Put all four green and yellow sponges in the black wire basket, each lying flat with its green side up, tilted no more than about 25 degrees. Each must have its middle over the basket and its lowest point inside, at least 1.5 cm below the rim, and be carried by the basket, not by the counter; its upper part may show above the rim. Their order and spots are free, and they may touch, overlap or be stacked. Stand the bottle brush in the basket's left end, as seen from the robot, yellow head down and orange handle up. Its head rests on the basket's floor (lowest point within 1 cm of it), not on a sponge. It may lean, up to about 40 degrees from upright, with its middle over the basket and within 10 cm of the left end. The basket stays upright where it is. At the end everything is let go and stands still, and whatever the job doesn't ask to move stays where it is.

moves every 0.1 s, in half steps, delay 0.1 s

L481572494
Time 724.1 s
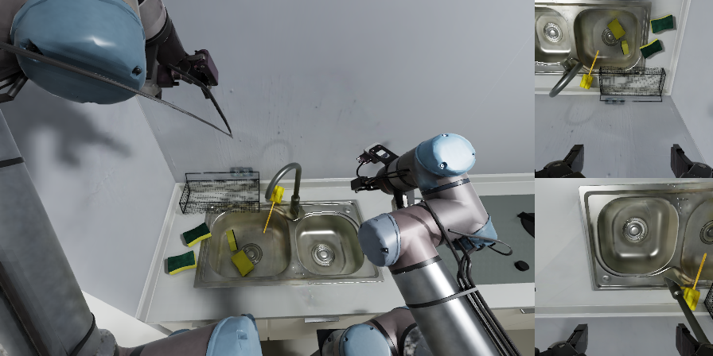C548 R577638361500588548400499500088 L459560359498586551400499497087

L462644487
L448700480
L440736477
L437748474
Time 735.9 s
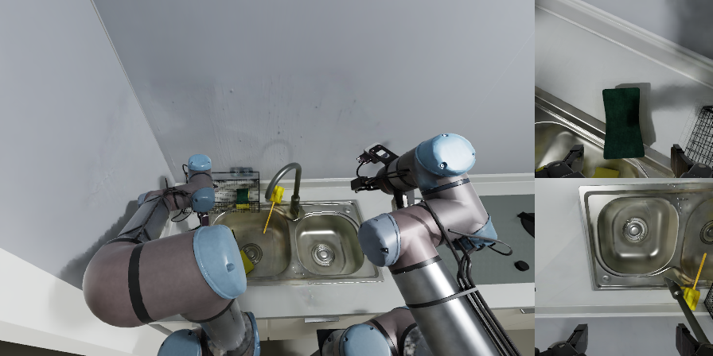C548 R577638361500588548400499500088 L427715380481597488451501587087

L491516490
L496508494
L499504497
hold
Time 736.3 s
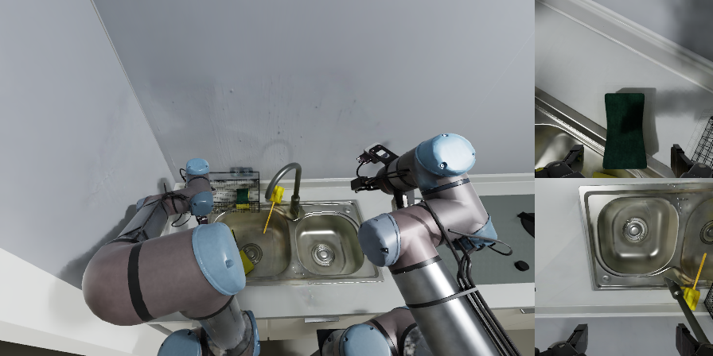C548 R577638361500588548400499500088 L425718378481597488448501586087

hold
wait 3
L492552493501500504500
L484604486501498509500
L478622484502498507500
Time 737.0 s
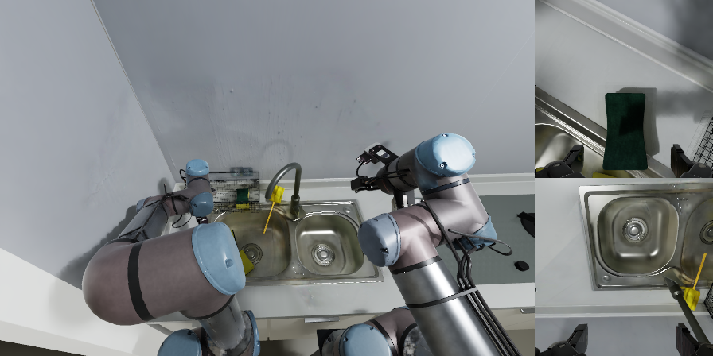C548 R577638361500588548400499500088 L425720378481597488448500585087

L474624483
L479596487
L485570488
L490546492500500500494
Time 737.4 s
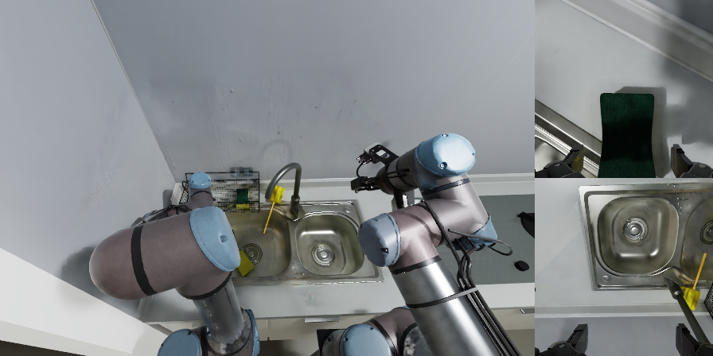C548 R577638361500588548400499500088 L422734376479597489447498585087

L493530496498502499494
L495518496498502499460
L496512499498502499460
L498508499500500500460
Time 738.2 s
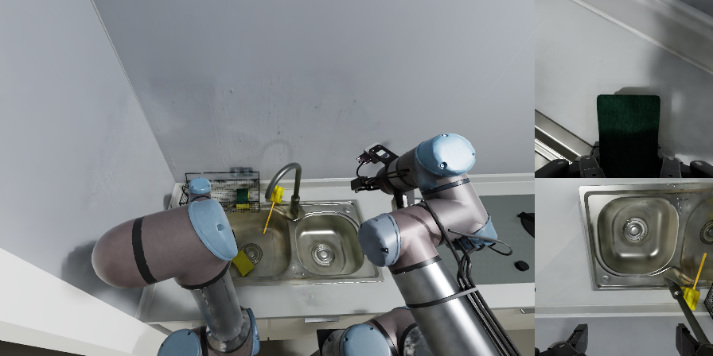C548 R577638361500588548400499500088 L421738376479597488447499585050

L500502500500500500460
L504448508498510499460
L509396518498518499490
L519352543497550497490
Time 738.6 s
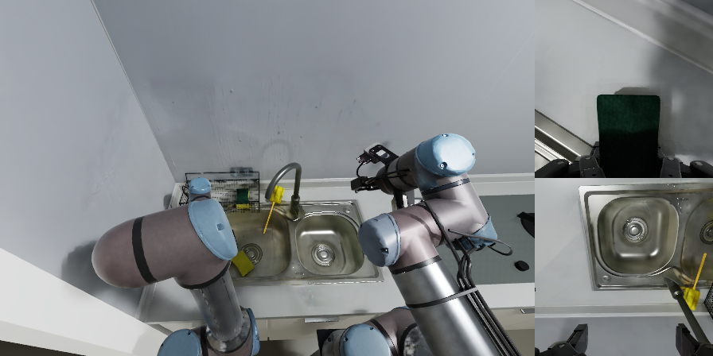C548 R577638361500588548400499500088 L421738376479597488448499585050

L530326567498578495490
L538336581498596493490
L542352588497606490490
L544372593497608490490
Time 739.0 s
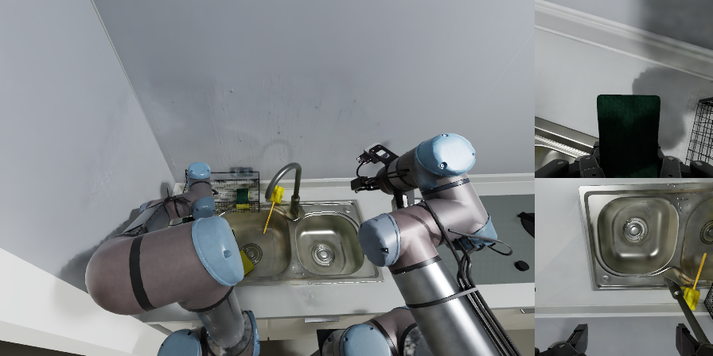C548 R577638361500588548400499500088 L423722381478597492467501594050

L547388598496608492490
L547406603496608492490
L547420605496610492490
L547442605496610492490
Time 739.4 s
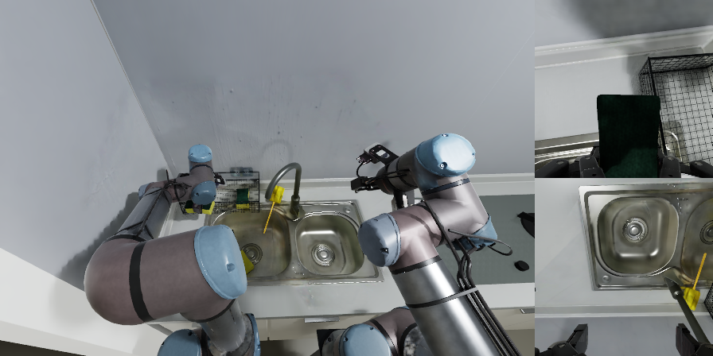C548 R577638361500588548400499500088 L429706394481598501517503598050

L545458602496610492490
L542476599496608492490
L540490594496608492490
L534504586496608492490
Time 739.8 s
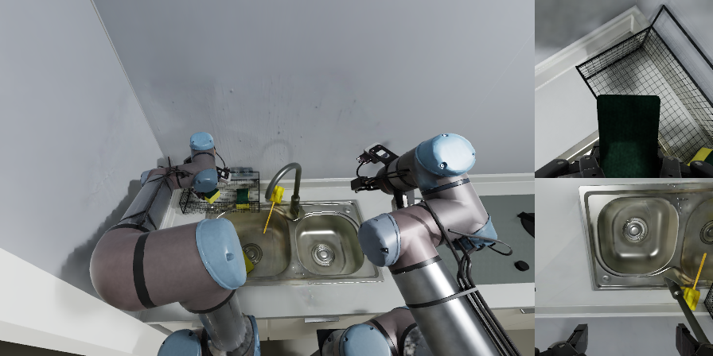C548 R577638361500588548400499500088 L434700406486599507559503581050

L530514578496608492490
L524520567496606492490
L520524558496604492490
L513530542498588495490
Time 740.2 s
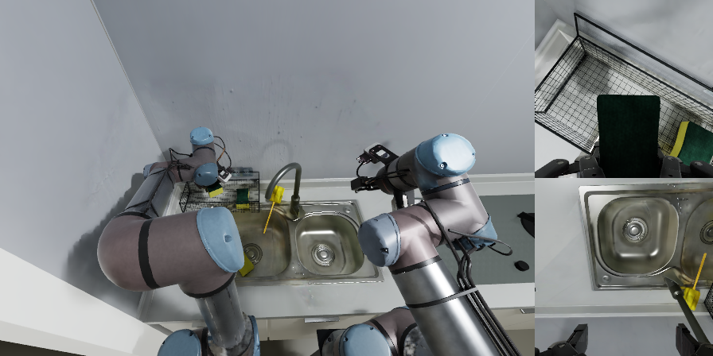C548 R577638361500588548400499500088 L438701415492599509586502552050

L510532533498574495490
L506540521499552497490
L504546514499534497490
L501538509501520498490
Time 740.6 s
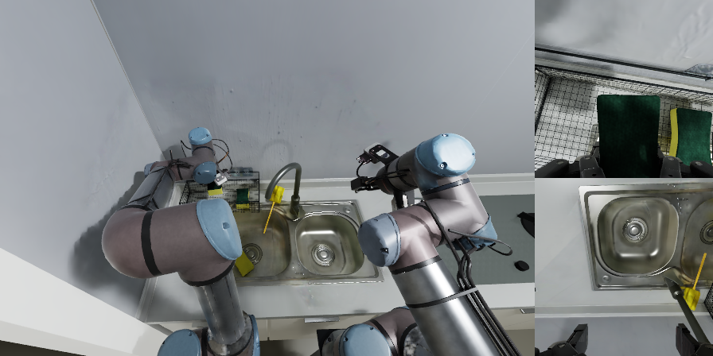C548 R577638361500588548400499500088 L439706420498600510599500516050

L501528504500510500490
L501516503
L500508500
hold
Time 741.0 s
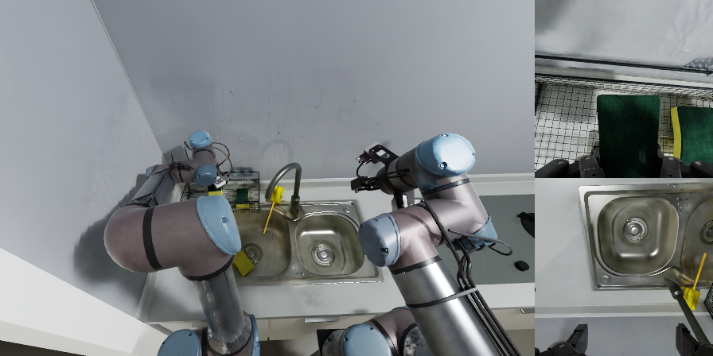C548 R577638361500588548400499500088 L439710421499600510599500511050

hold
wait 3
L500552500501502503490
L499608497504504506490
L499630497503502503490
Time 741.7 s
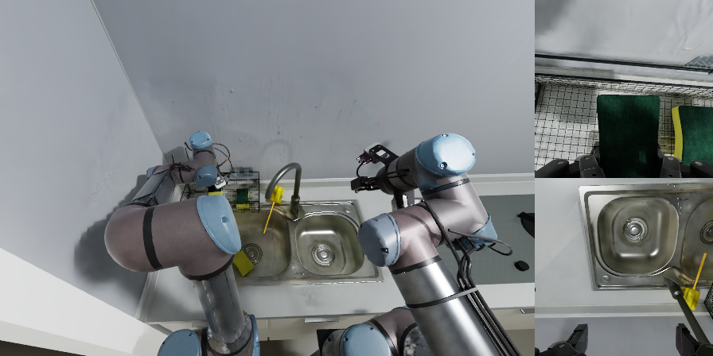C548 R577638361500588548400499500088 L439712421499599510600500510050

L501636498
L501608498
L500582500
L500556500
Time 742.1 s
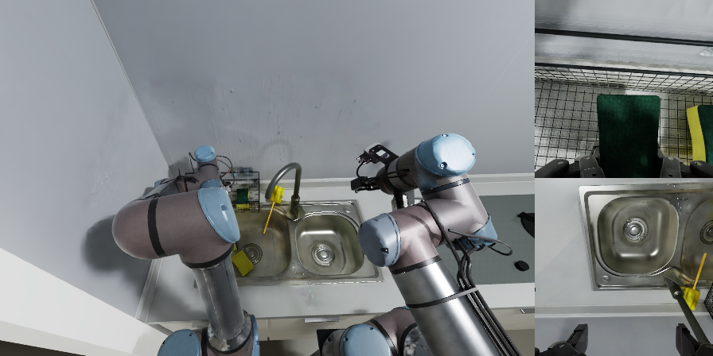C548 R577638361500588548400499500088 L439727421498599511600501509050

L500538500
L500522500500500500524
L500512500500500500524
L500506500500500500524
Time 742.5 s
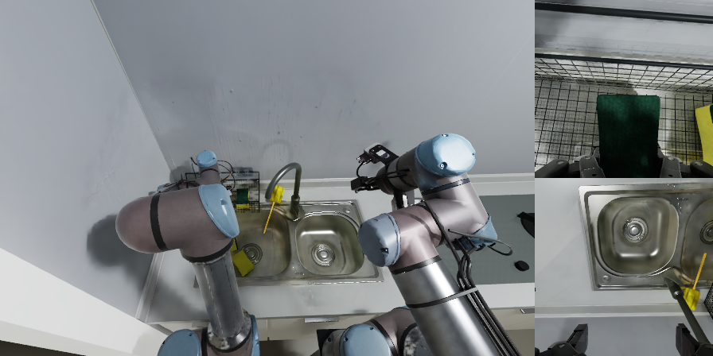C548 R577638361500588548400499500088 L439732421498599511600501509050

L500502500498500499524
L500502500498500499524
L500500500500500500508
hold
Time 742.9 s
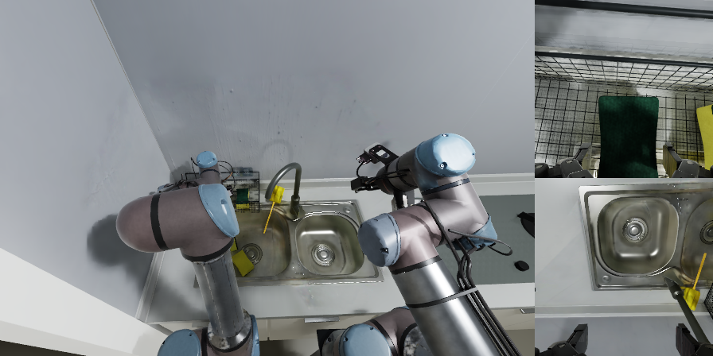C548 R577638361500588548400499500088 L439733420498599511600501509074

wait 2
L501442496
L501386490
L509366474498510499500
L516364459497518501500
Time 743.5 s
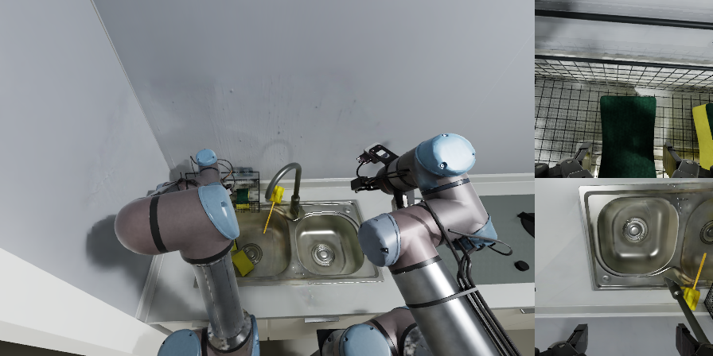C548 R577638361500588548400499500088 L439730420498599511600501509074

L531388428492542504500
L544408401489564507500
L558444374486584510514
L564472355483598511514
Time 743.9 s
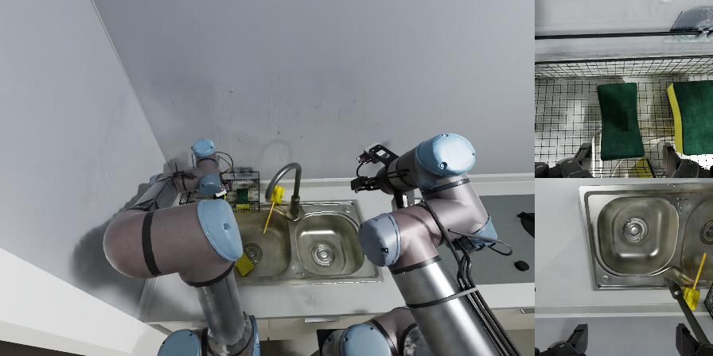C548 R577638361500588548400499500088 L443714413498600509600503494074

L566508356483606513514
L564536361481610512514
L558562380481610512507
L551580399481610512500
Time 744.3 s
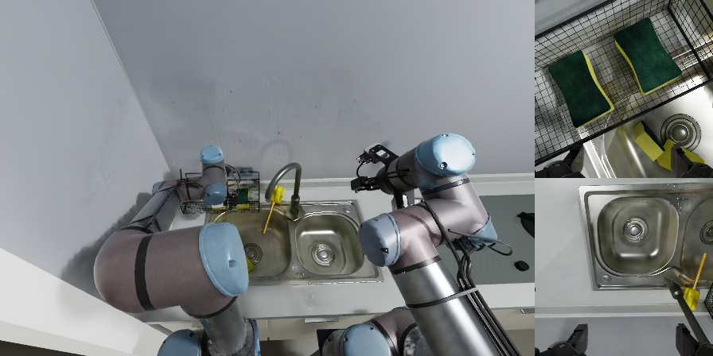C548 R577638361500588548400499500088 L449712398496600504591506458087

L544594422481608512500
L536604438481608512500
L526608454482592511500
L517606468484578509500
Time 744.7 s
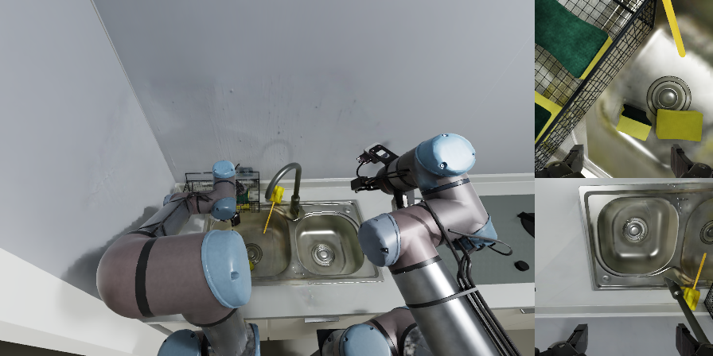C548 R577638361500588548400499500088 L456722387491600499562505422087

L508594477489554507500
L503582486494534504500
L499558491497518503500
L498538495497508501500
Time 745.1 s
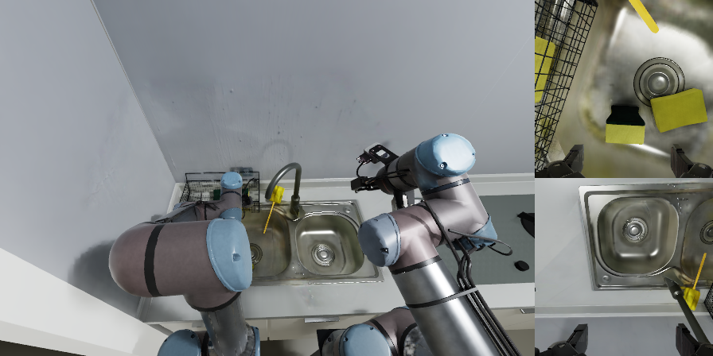C548 R577638361500588548400499500088 L457735383487599497535502406087

L499522497
L499512497
L501506498
hold
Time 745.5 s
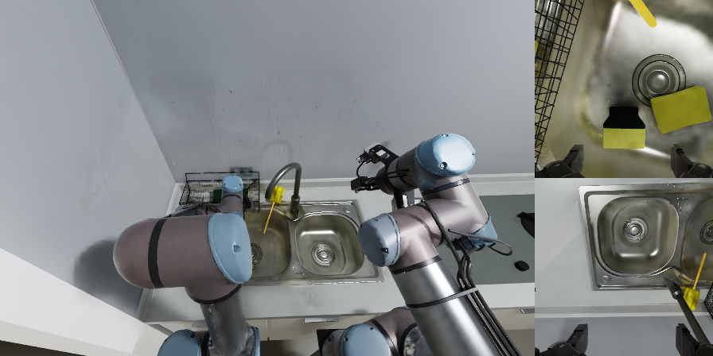C548 R577638361500588548400499500088 L457738382486599496533501406087

hold
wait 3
L492552499498504499500
L484604499497508497500
L482622498499508497500
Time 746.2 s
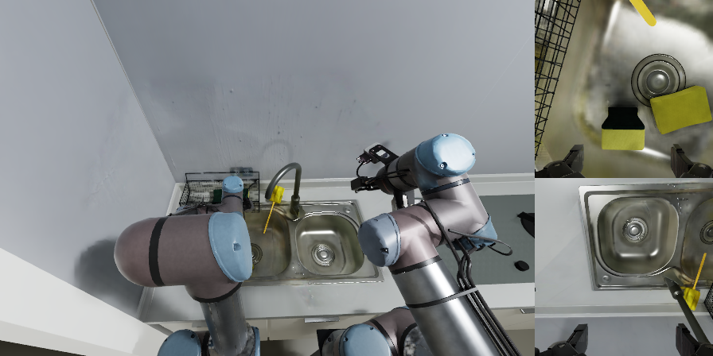C548 R577638361500588548400499500088 L457740382486599496532500405087

L482622498
L486596497
L491570497
L492546497500500500494
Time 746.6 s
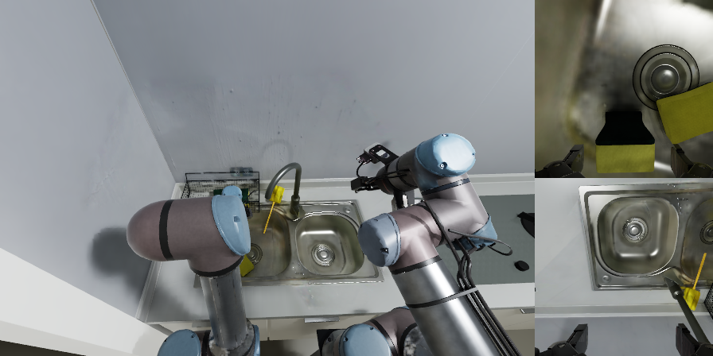C548 R577638361500588548400499500088 L455754382487599496530500404087

L494530498500500500494
L496518499500498500460
L498510499500498500460
L497506501500500500460
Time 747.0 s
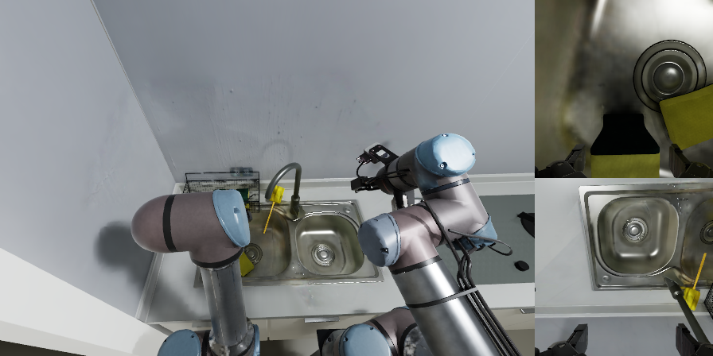C548 R577638361500588548400499500088 L455759382487599496530500404083

L497504501500500500460
L497502501500500500460
L497500501500500500460
L499500502500500500460
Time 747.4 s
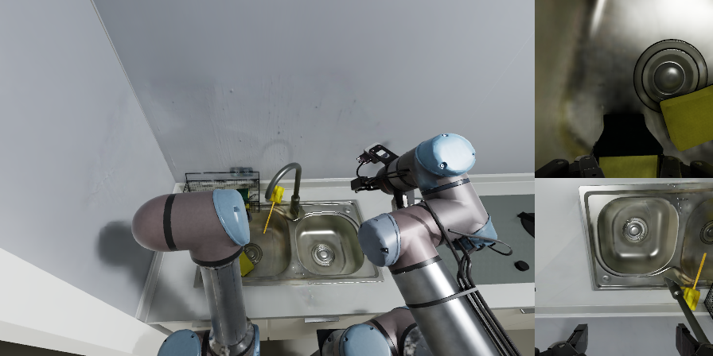C548 R577638361500588548400499500088 L454759382487599495530500405050

L500500500500500500460
L501438492508492496460
L501378484513484492490
L501324471534462480490
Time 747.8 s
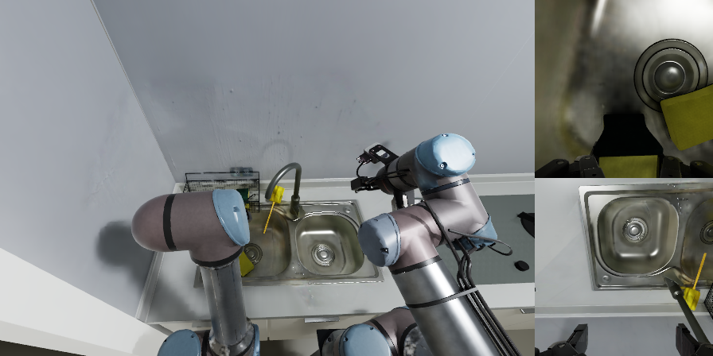C548 R577638361500588548400499500088 L454758382487599496530500405050

L500292462552444471490
L499286466565432463490
L495290471571424461490
L490296492571422459490
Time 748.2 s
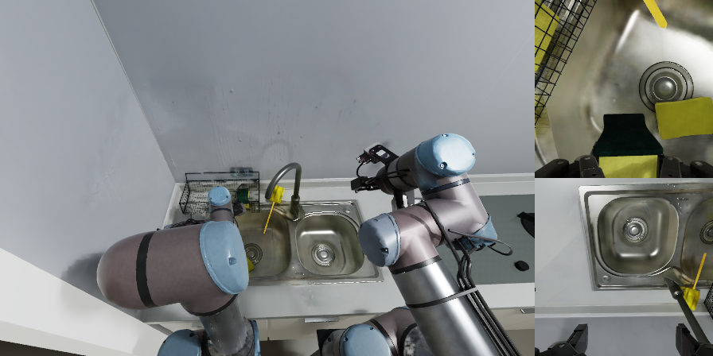C548 R577638361500588548400499500088 L454735378496599513549513414050

L483300511572422457490
L477310543572422457490
L470320568570424456490
L463344602567424458490
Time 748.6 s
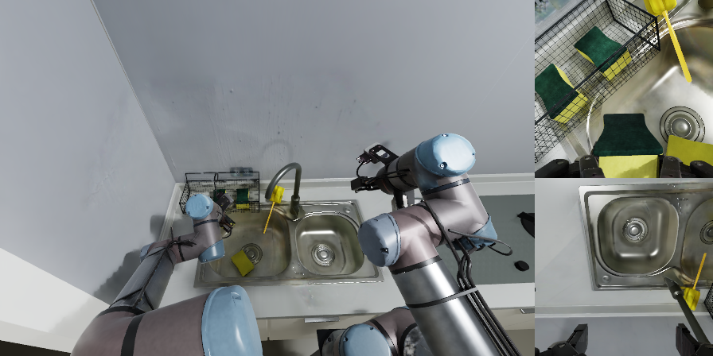C548 R577638361500588548400499500087 L452714379503592538574523437050

L459366627567426459490
L455402651565428459490
L450430671562428460490
L454470670558432461490
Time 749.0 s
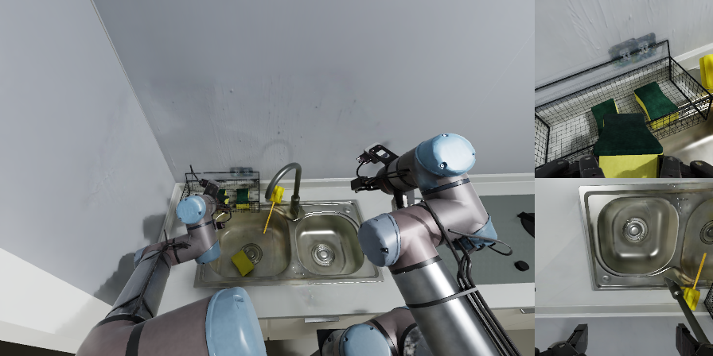C548 R577638361500588548400499500087 L447695394500575566594521475050

L457504663553436463490
L468534631542448470490
L478554600533458477490
L487562563522472484490
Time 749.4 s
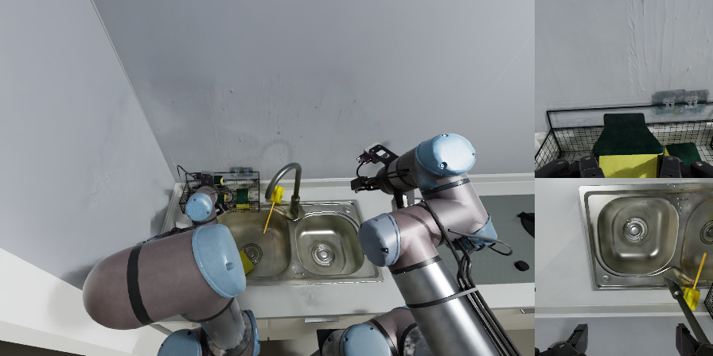C548 R577638361500588548400499500087 L441693412492561579599511502050

L494564536513484492490
L498548518508492496490
L501532509
L502518505
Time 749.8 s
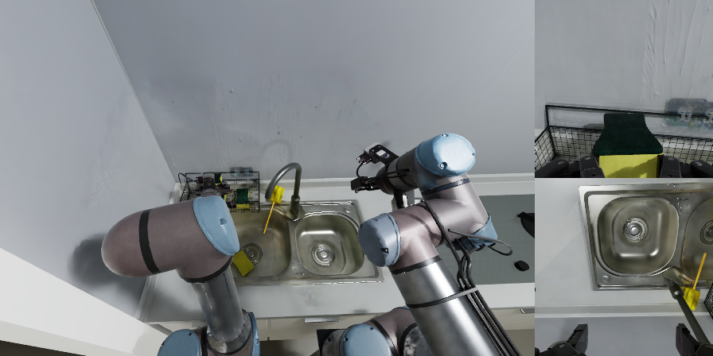C548 R577638361500588548400499500087 L440700419486555583599504514050

L503508503
L504504501
hold
hold
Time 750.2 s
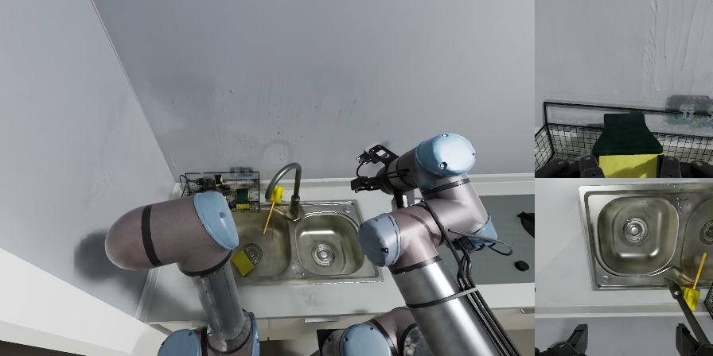C548 R577638361500588548400499500087 L440702420485554583599504515050

hold
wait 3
L500538500506494506490
L502576501512488515490
L502588501511490512490
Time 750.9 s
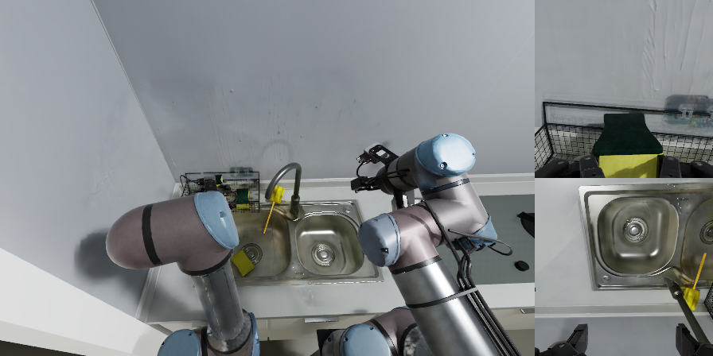C548 R577638361500588548400499500087 L440703420485553583599504515050

L501588498506494508490
L501566496
L501548498
L501530498500500500524
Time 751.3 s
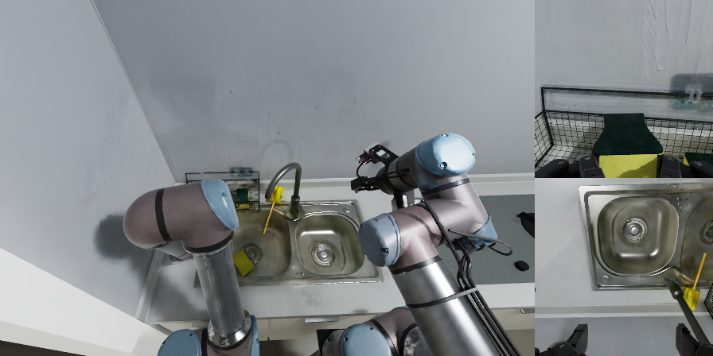C548 R577638361500588548400499500087 L440713420480550584598508519050

L501518498500500500524
L501510498500500500524
L501504498500500500524
L500504500500500500524
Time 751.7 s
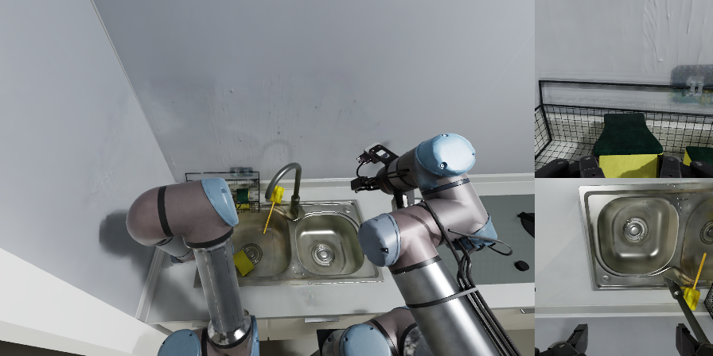C548 R577638361500588548400499500087 L440715420480550584598508519050

L500502500500500500508
hold
hold
hold
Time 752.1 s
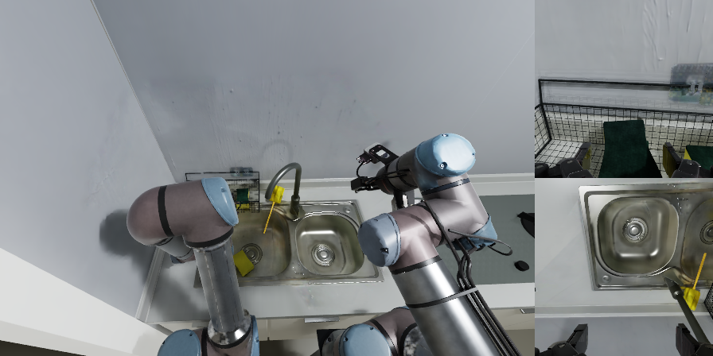C548 R577638361500588548400499500087 L440716420480550584598508519074

hold
L508456465
L517412432
L528406417
L540416414
L561458420494504500500
L581494424487508500500
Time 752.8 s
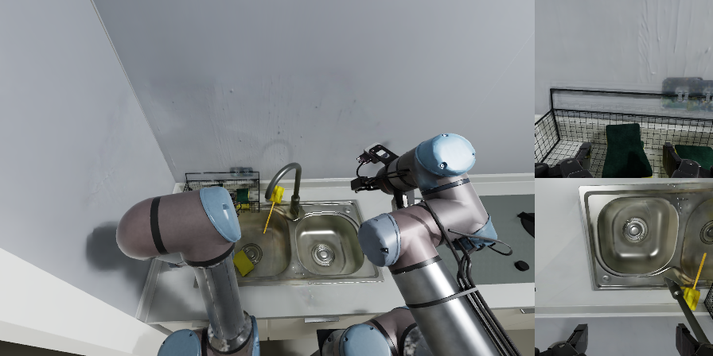C548 R577638361500588548400499500087 L443706412480550584598508519074

L623532413482526498500
L658560402477542494500
L685582398474556491476
L700596397472564488476
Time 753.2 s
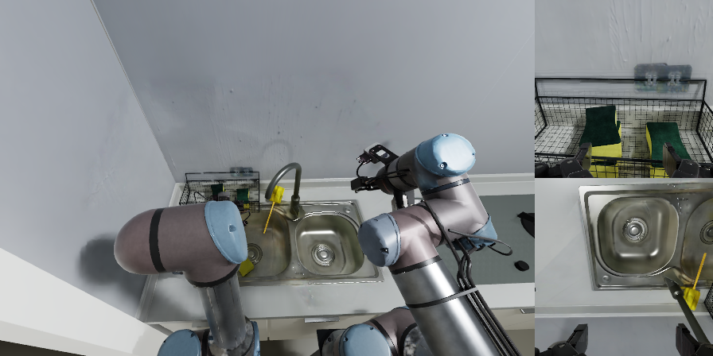C548 R577638361500588548400499500087 L456709402488555582599508510074

L698602409472572488476
L690608421471574486490
L659598444477566488485
L629588464480554489500
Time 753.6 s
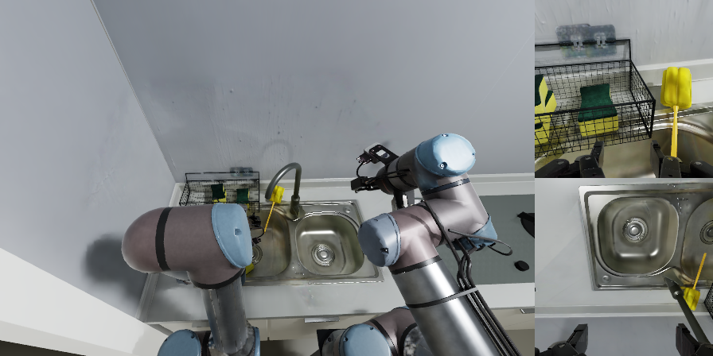C548 R577638361500588548400499500087 L480720391513565575598503481050

L590570484487536494500
L561554502493522496500
L536536506496512499500
L521520507498506499500
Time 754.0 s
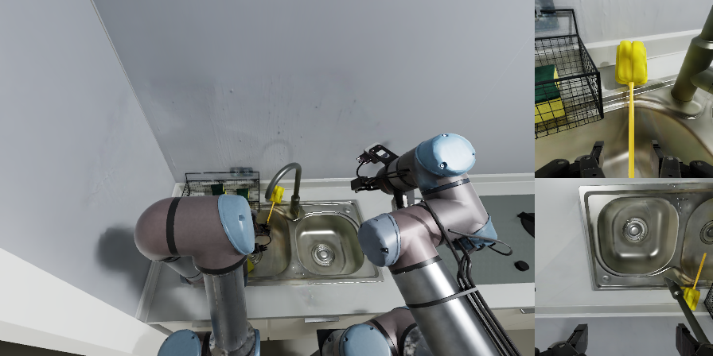C548 R577638361500588548400499500087 L492730388528569567593498464050

L511510506
L506504502
hold
hold
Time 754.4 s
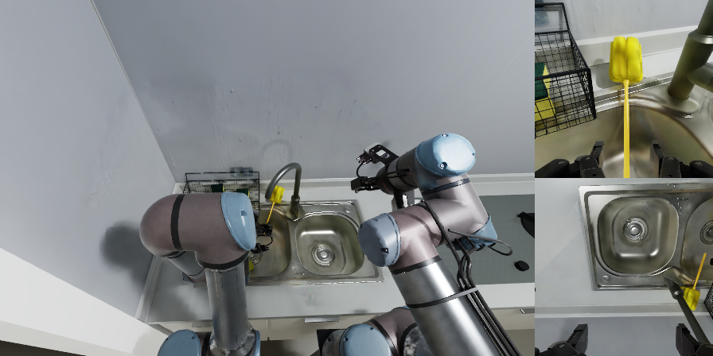C548 R577638361500588548400499500087 L494732389529569566592497462050

hold
L519538536
L536574574497498501500
L540586586
L538588587
L530570567
